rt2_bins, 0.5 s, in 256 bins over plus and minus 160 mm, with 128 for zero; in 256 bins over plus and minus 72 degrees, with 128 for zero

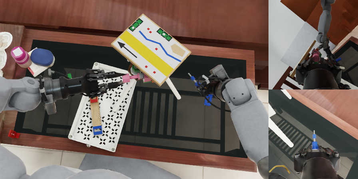R 566 -88 21, 22 35 -91, 86 -51 2, 20. L 375 156 314, 60 -80 -9, -54 -31 -78, 26. Camera 120 -5 1193, 26 12 -96, 43 -90 0

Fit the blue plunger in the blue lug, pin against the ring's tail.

0 100 142 203 139 92 164 255 128 128 128 128 128 128 255
